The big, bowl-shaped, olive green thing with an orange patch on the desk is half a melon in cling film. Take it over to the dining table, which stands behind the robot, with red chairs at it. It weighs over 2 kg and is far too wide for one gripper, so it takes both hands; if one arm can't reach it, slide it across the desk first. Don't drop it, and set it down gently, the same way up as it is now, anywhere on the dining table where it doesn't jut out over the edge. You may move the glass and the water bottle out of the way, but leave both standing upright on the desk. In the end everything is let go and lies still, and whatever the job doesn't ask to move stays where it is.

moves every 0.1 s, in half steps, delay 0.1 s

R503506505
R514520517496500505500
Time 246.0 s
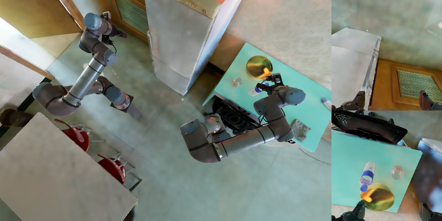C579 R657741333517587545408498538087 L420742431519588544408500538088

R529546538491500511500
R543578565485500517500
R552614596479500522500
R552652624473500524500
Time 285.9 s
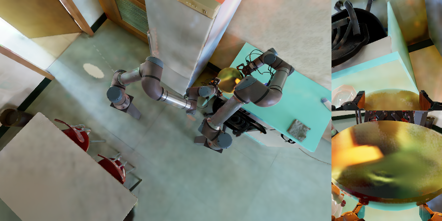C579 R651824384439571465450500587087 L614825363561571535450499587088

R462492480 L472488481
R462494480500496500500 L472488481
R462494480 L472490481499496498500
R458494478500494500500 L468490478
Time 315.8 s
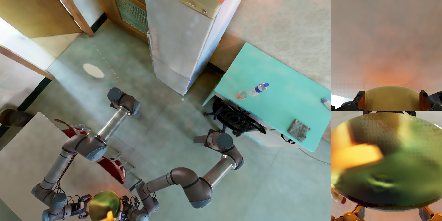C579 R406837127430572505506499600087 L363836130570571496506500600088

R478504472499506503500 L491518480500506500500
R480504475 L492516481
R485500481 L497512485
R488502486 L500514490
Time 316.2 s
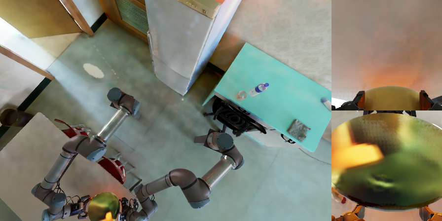C579 R404839124430572506508499600087 L361838128570571494509500600088

R492504491 L505516494
R494506495 L507520495
R495504496 L508518497
R496504498 L509520499
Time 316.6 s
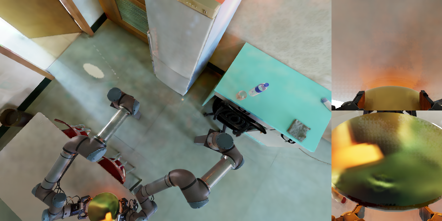C579 R403841123430572507509499600087 L360839127570571493509500600088

R496504498 L509520499
R496502498 L509518499
R496500498 L509516499
R496500498 L509516499
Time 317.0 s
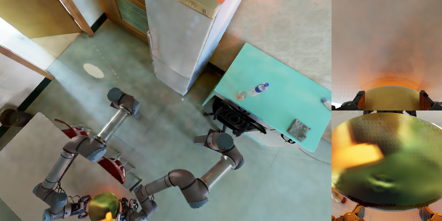C579 R403843123430571507509499600087 L360841127570571493509500600088

R496502498 L509516499
R499504498 L509516499
R499506498 L510516500
R499506498 L510514500
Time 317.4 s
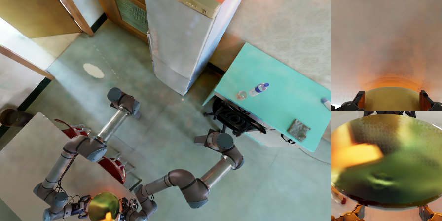C579 R403843123430571507509499600087 L360842127570571493509500600088

R499506498 L510514500
R499506498 L510514500
R500506500 L509514499
R500508500 L509514499
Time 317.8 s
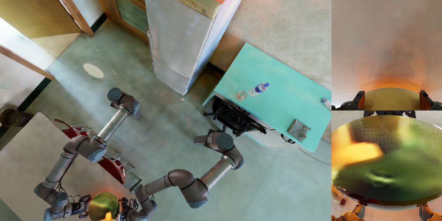C579 R403844123430571507509499600087 L360843127570571493509500600088

R500508500 L507514500
R500510500 L507514500
R500510500 L507516500
R500510500 L507516500
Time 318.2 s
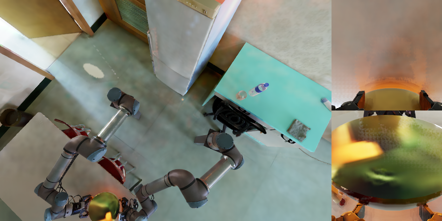C579 R403844123430571507509500600087 L360844127570571493509500600088

R500508500 L507516500
R500506500 L506514501
R500504500 L504512499
L503510501
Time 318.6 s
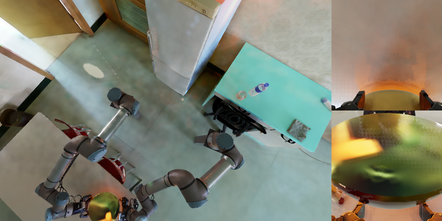C579 R403845123430571507509500600087 L361845127570571493509500600088

L503506501
hold
hold
hold
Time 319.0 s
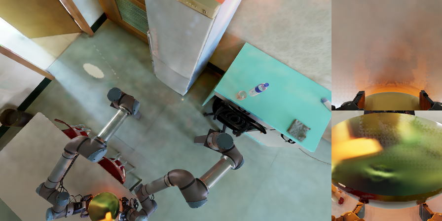C579 R403846123430571506509500600087 L361846127570571494509500600088

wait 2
R510494498 L490490502
R520486498 L479482505
R529480497 L470476509
R534468493 L461472510
R539464493 L459472511
R540464494 L459472511
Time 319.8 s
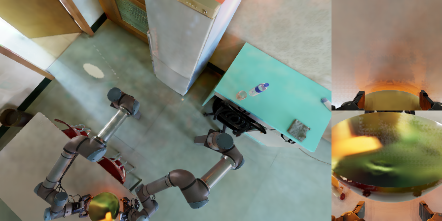C579 R406845123430571507509499600087 L359844128570571494509500600088

R537466494 L464476511
R533462494 L466472511
R528458495 L472468512
R525454495 L475464513
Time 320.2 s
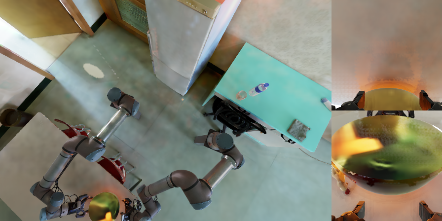C579 R410842123430571507509499600087 L354840129570571494509500600088

R524450496 L475460513
R524450496 L476454512
R524448496 L476448512
R522450497 L478452510
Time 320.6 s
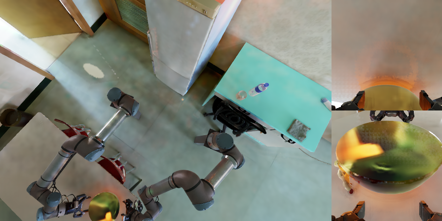C579 R413837122430571507509500600087 L352837130570571494509499600088

R517462496 L484462509
R512472496 L487472506
R508482497 L492482503
R503486498 L494486502
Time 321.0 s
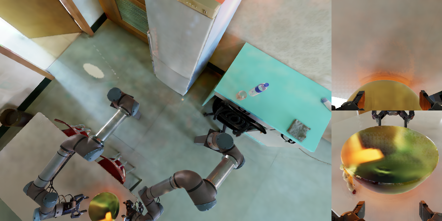C579 R415833122430571507509500600087 L350833131570571494509499600088

R503490498 L496490501
R502490499 L496492501
R502492499 L497494499
R502494499
